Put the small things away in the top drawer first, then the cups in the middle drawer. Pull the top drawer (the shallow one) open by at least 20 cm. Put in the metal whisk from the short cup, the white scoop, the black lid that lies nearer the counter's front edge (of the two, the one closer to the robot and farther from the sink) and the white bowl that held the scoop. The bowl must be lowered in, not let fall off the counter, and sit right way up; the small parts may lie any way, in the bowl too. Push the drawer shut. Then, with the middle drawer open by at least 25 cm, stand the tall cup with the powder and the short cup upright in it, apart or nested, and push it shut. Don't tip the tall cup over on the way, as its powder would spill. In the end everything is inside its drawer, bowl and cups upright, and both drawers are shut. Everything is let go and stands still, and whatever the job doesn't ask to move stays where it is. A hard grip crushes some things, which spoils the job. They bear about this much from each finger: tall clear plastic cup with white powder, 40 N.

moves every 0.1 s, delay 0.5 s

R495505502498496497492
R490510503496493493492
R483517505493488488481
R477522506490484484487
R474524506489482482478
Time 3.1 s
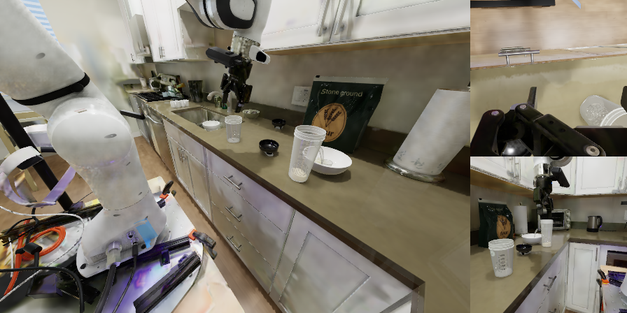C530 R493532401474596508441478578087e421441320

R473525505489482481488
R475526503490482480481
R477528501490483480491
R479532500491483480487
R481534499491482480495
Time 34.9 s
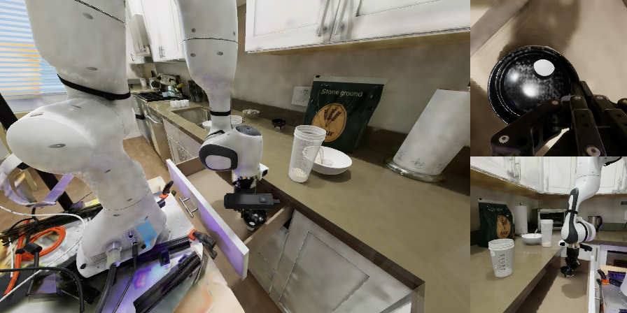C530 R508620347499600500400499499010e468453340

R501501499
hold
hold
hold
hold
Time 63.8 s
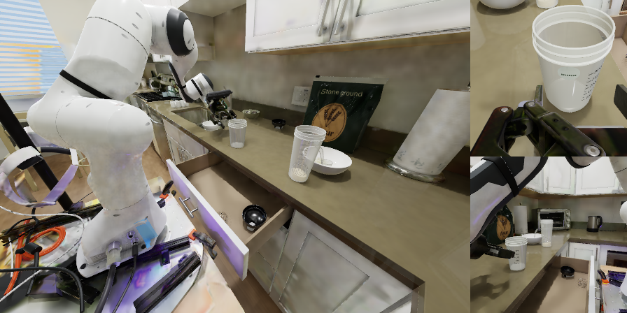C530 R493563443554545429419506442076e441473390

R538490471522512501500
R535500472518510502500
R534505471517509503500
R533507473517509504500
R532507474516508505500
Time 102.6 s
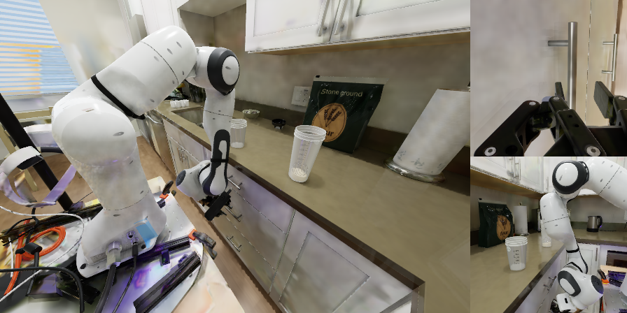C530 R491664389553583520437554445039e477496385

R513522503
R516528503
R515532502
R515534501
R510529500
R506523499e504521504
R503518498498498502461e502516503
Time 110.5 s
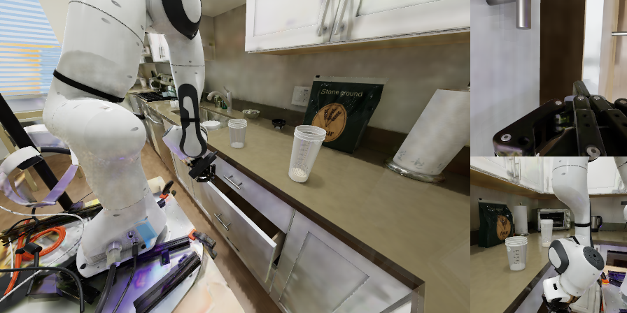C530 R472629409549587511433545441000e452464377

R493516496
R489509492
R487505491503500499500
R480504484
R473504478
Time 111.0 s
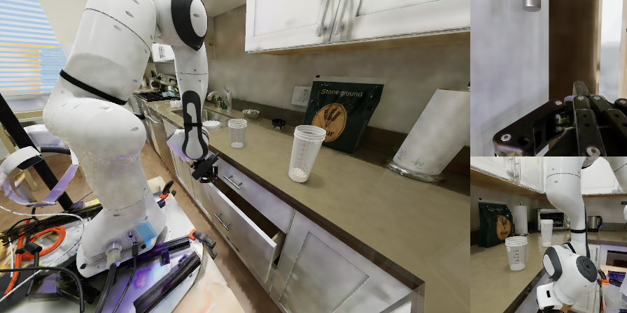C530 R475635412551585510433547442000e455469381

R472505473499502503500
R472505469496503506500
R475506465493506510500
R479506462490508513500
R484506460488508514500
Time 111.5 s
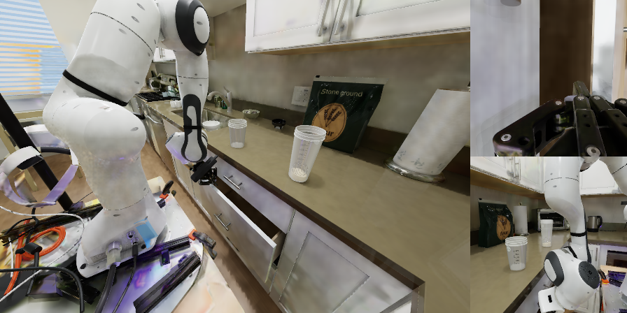C530 R474637411553584510434548442000e455471383

R489506458487509515500
R492506458486509515500
R492505459486508514500
R491504460486508514500
R490504459486508514500
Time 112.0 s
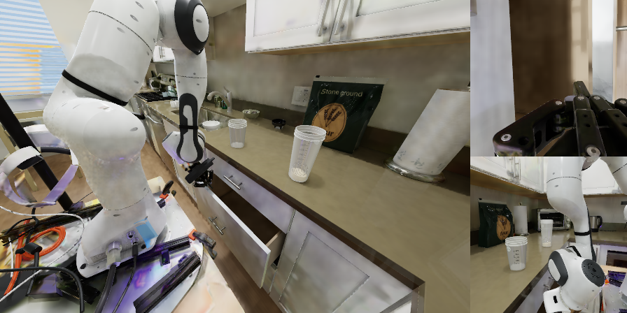C530 R468638406548588505429541443000e455470382

R486504455486508513500
R483504450485508513500
R479503444483508513500
R475503440482508513500
R472503440482507512500
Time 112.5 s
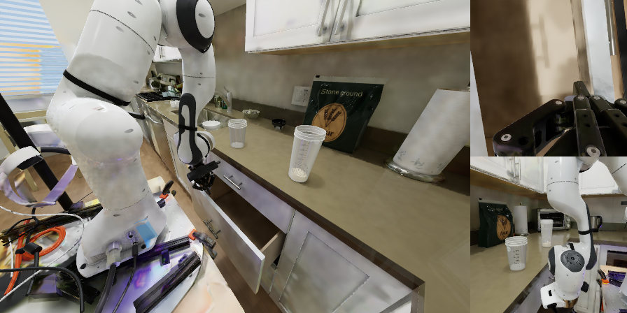C530 R466639395529594484417517447000e460470379

R473503442483506510500
R475503448484505509500
R480502459488504506500
R484502465489503505500
R487501470490502504500
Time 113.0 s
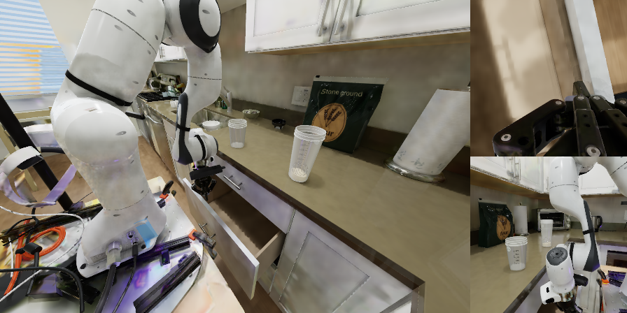C530 R464640384512594468411496455000e465470375

R489500473491502503500
R489500475491502503500
R489500475491502503500
R489500474491502503500
R488501473491502503500
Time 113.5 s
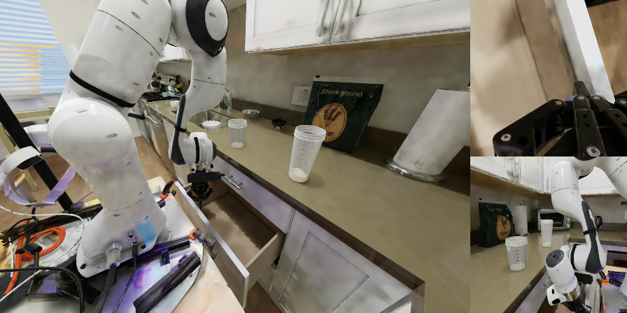C530 R458640373501590456409482462000e470471373

R489501475492501502500
R490501477493501502500
R491501480494500501500
R491500482494500501500
R492500483495500500500
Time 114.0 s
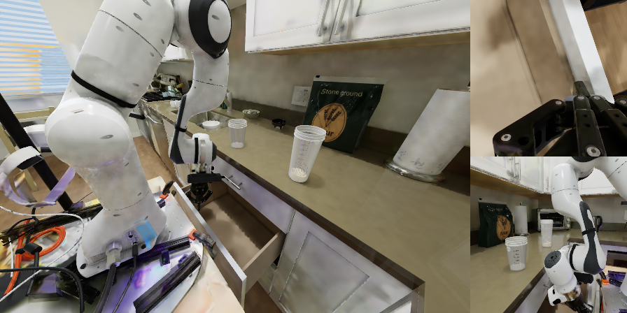C530 R457640370497588452409478465000e472472372

R492500484495500500500
R493500485495500500500
R493500487496500500500
R495499491
R497499496
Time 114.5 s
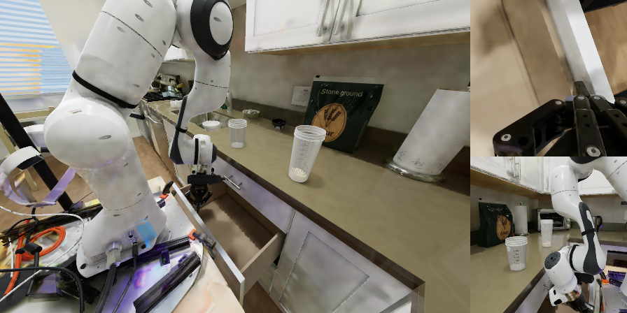C530 R456640367495586450409475467000e473473371

hold
R503499504
R504499505
R504499505
R504499505
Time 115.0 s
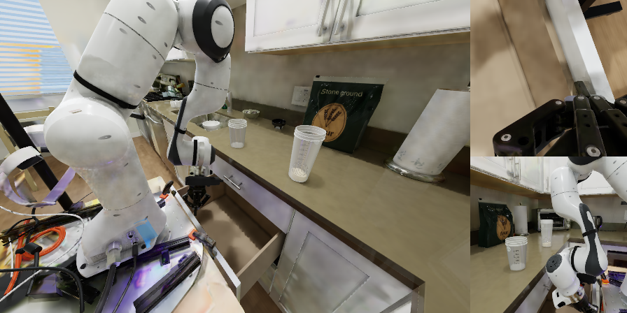C530 R454641363494584446410472467000e474474372

R504499505
R504499505
R504499505
R503500505
R502500503
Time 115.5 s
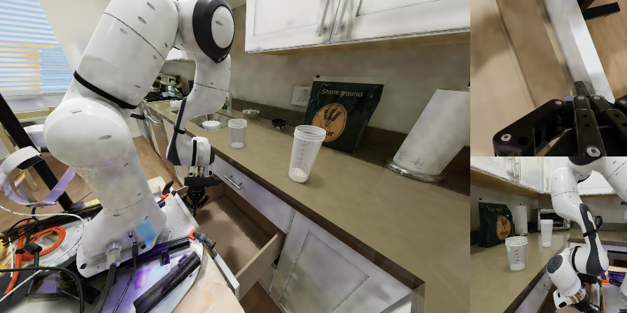C530 R454640362494583445409472468000e474474372

R501500502
hold
hold
hold
R507488506
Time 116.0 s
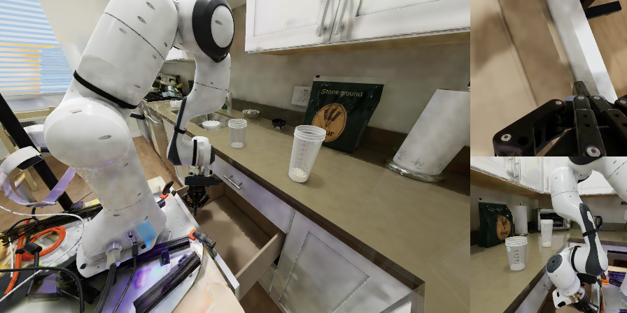C530 R454640363494584446409473468000e474474372

R514476512
R517460517501498498514
R518449518502495497506
R509439514503491493518
R499433509504487489509
R494425508504485486524
R495419508504484484514
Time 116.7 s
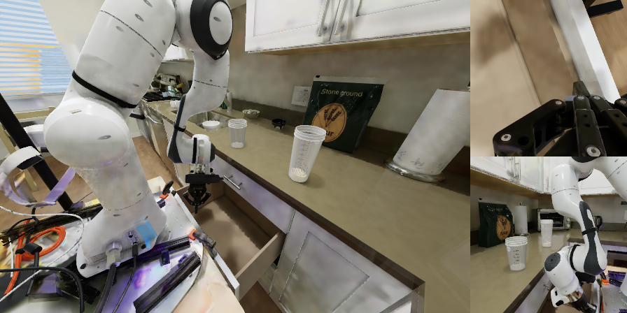C530 R456638366495584446409475468001e471471370

R506415511504487486515
R516414514503489488508
R526416517503493492500
R531418520502495494500
R530421522502497497500
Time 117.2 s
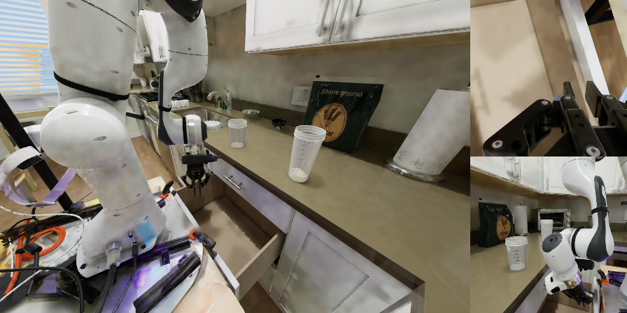C530 R456618376509587451410486458024e455455360

R528424525
R526425527
R525427528501499502500
R525429530
R525431532500500503500
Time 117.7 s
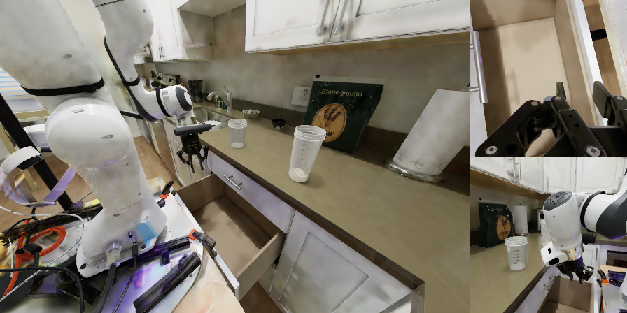C530 R460592382524586455413498450036e424442341

R528437538500500503500
R532443544500500503500
R534460546499499503500
R537475546498499503500
R538488543497499503500
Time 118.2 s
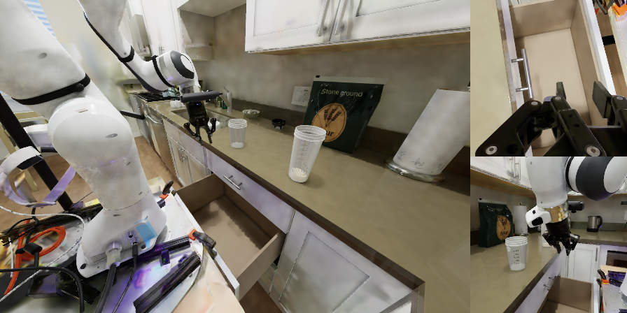C530 R470564392529586457414504449036e411442327

R533497534496499504500
R531502530496500504500
R528504527497500503500
R527505525497500502500
R525505522
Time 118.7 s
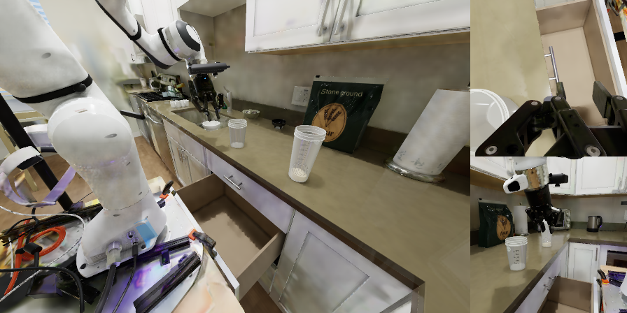C530 R478543406530586460414507450036e414441329

R522505518
R520505515
R519505512
R519505511
R518505510
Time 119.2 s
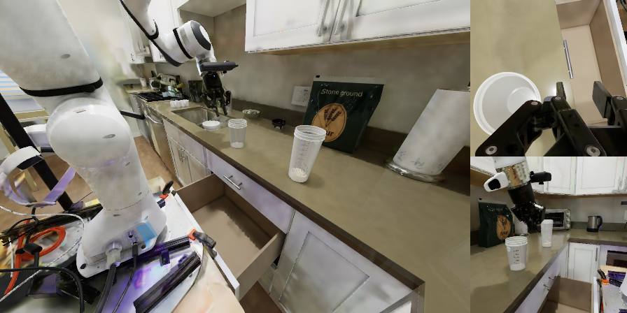C530 R485541418529586459415504448036e425442339

R518505510
R517505508
R515505506
R514505503
R513504502
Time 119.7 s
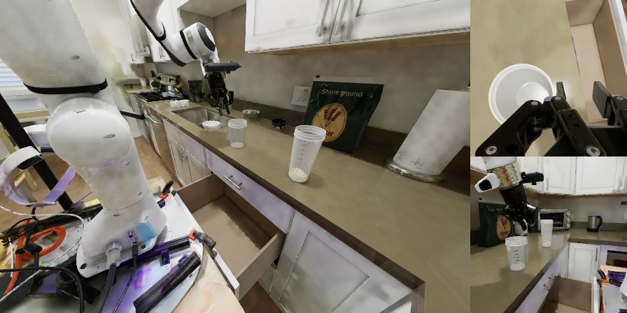C530 R488541422529586458415504448036e430442344

R513504501
R511504501
R508504501
R504502501
hold
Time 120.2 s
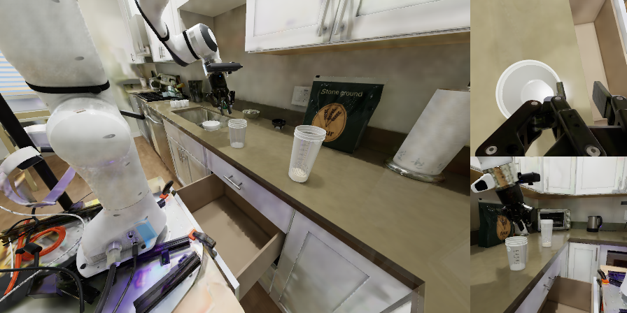C530 R490541425529586458415503448036e433443346

hold
R498498499
R498498499
R498499499
R498499499
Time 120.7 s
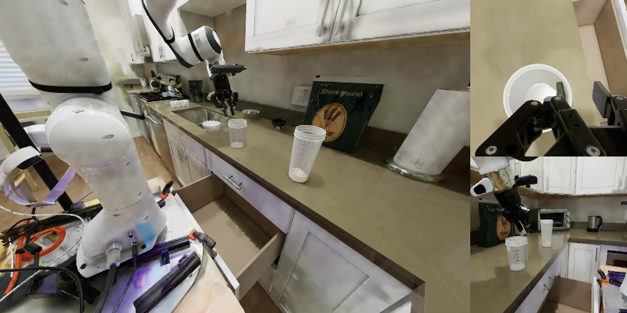C530 R493543425528586457414502449036e435444348

R498499499
R498499499
R498499499
R498499498
R499499498
R499500498
R500512499
R500524500
R501532502
R502538505
R503538507
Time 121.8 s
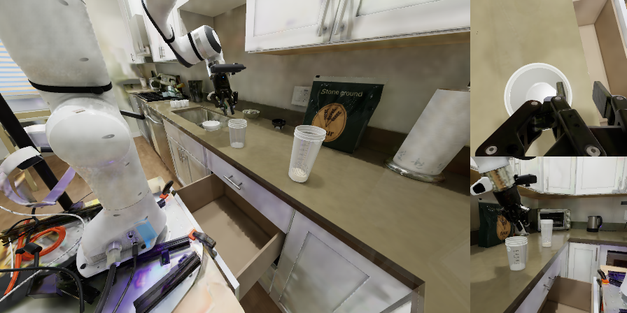C530 R493542425528586457414502449036e435444348

R503536508
R503526508
R503517507
R503510507502500500464
R503506507502500500464
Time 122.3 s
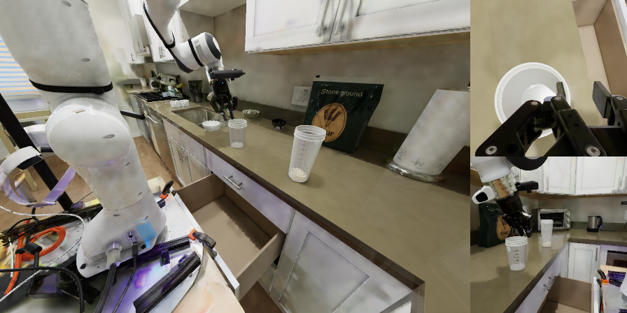C530 R492549424528585456414502449036e436444349

R503506507502499500467
R503506507502499500477
R502506505501499500487
R501505503501500500494
R501505503501500501495
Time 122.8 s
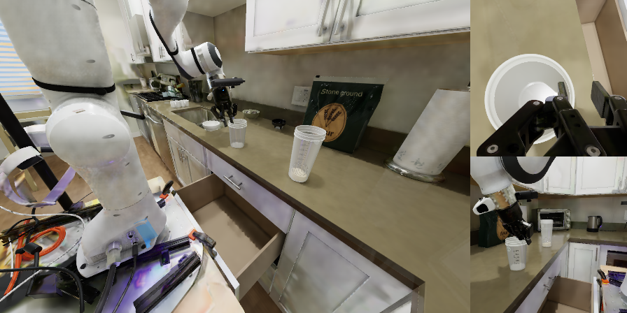C530 R492555424528585455414502449033e439445351

R500505503501500501495
R500505502
R500505502
R500505502
R499505502
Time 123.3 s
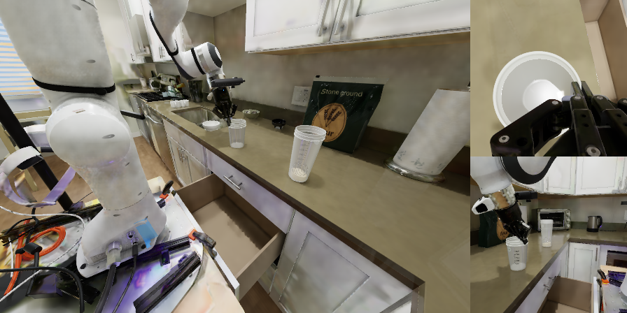C530 R493555425529585457414503449005e439445351

R499497502
R499489502
R499476502
R499463502
R499465500
R497470497
R495478494498500502495
R494484493498500503495
R494486493498500503495
R494486493498500503495
R496487494498500503495
R497490496
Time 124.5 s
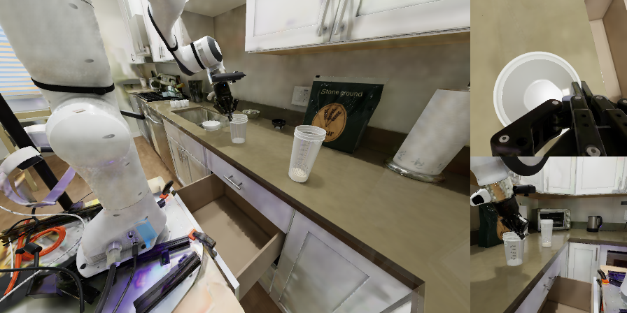C530 R494550428531586459414506449004e438445350

R499494498
hold
hold
R500503500
R500503500
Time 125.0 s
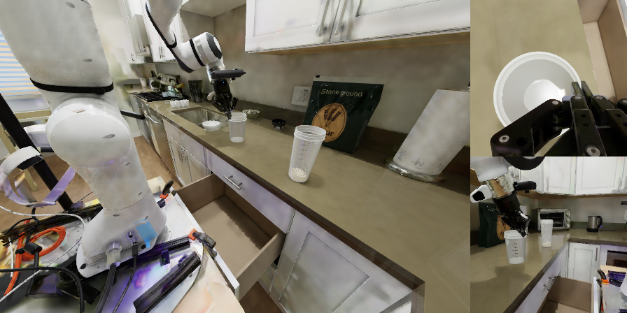C530 R493547426529586457414503449004e437445349

R500503500
R500503500
R500503500
R500503500
R500502500
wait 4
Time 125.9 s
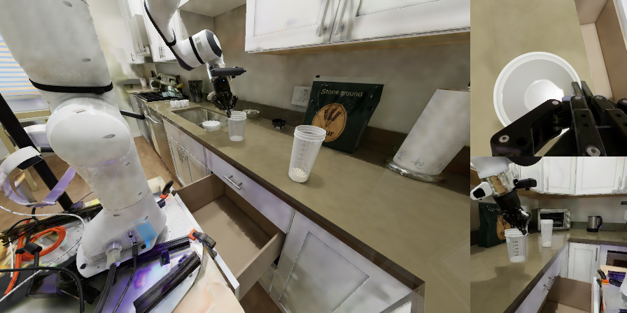C530 R493545426528586457414502449004e436444349

R488501492500500499496
R476501483500500498496
R475501482
R470498477501501496496
R466496473502501495496
R462497469503501495496
R468497474503501495496
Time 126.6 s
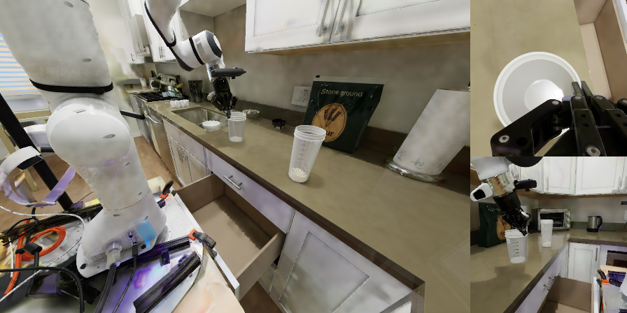C530 R492546425527586456414501449004e436444348

R468497473503501496496
R467496472503501496496
R463497470504501497496
R470497475504500497496
R470499473504500498496
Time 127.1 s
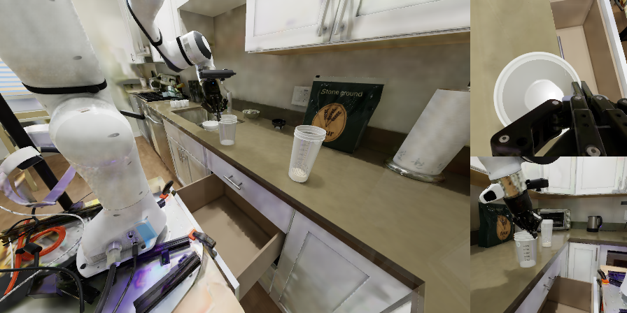C530 R480547418528585455414501449004e429442343

R469502471504500499496
R476516472504500499496
R484528473503499499496
R493527479503500499496
R499534481
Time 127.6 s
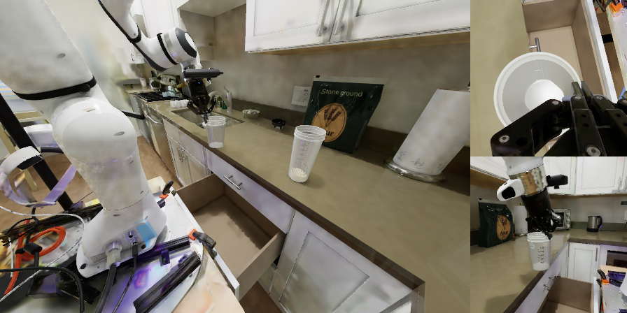C530 R469547409527585455414501449004e419441334

R502538484
R503543484
R503536487
R504538488501501498496
R505540488
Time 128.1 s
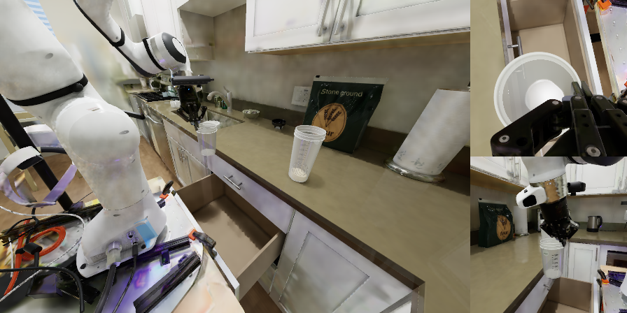C530 R460553400527586456415500448004e413442325

R507545487500500498496
R507538489
R508540489
R508541489
R508546488
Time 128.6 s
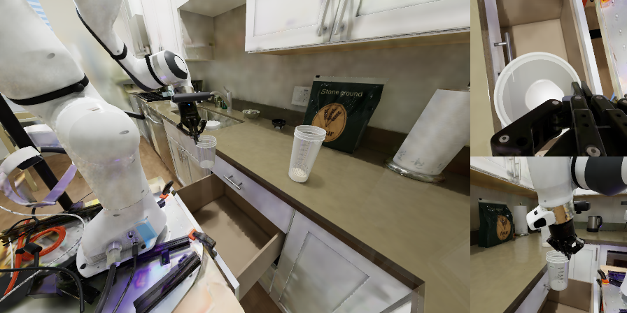C530 R459565395525587457414500449004e413441326

R507539489
R506541489
R506543490501501500496
R507547489
R505540491
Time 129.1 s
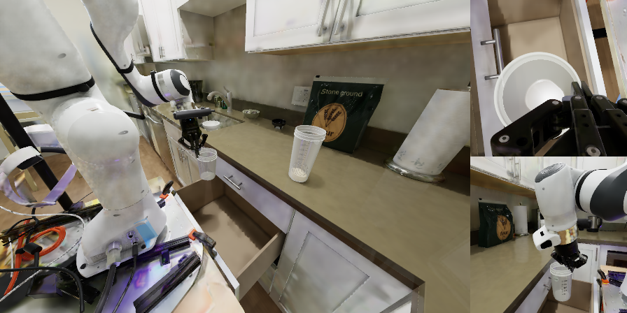C530 R460581389525587457414499448004e420441334

R504543491
R504545493
R505549493
R503543495
R504545497
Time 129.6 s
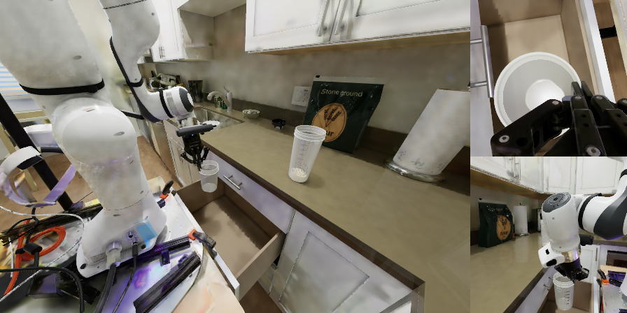C530 R461594385526586457414500448004e428442342

R505547499501501500496
R506551499
R504544500
R503547501e541538534
R504548503502501499496
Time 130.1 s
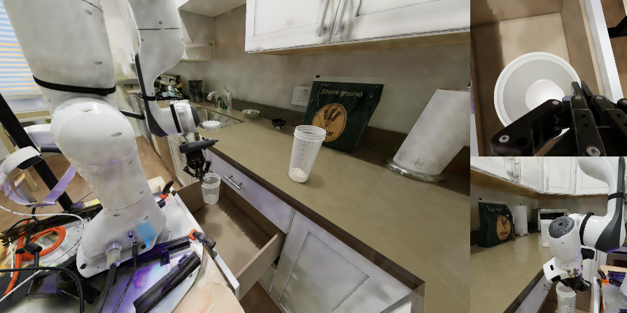C530 R463608380526586456415500448004e441447354

R505552503
R503545503
R503547503502501499496
R504549503
R506552503502500498496
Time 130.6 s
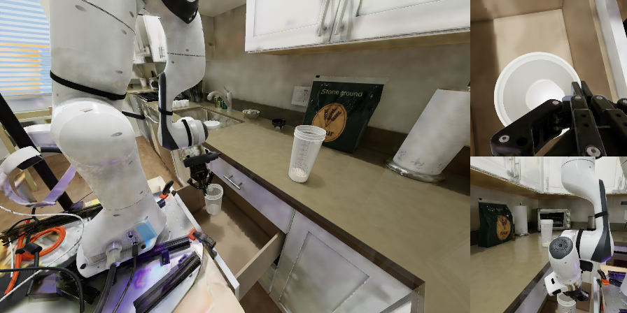C530 R466624376526586455414500448004e456458366

R503545504
R502547503
R502549504503500499496
R502549504503500499496
R501549504503500500496
